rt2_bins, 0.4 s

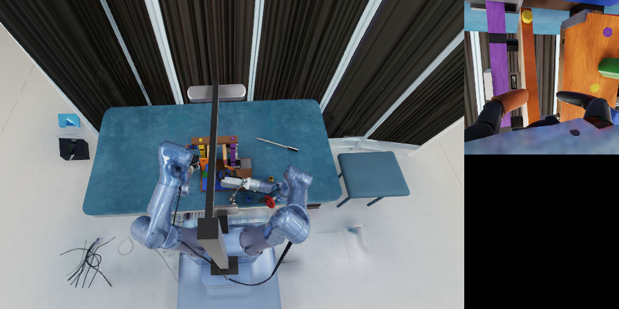R 370 -7 143, 94 27 -21, -28 96 0, 33, tips 3 100 113, -8 128 135, -13 79 74, -29 85 66, -47 88 59. L 464 169 229, 91 3 42, 41 15 -90, 14, tips -3 104 107, 14 121 132, 23 76 91, 36 82 75, 55 87 71. Camera -157 -29 1265, 47 -2 -88, -5 -100 -1

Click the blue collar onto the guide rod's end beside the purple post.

0 128 128 128 128 128 128 158 128 128 128 128 128 128 128 128 128 128 128 128 128 128 128 128 121 128 128 128 128 255 128 128 128 128 128 128 128 128 128 128 128 128 128 128 128
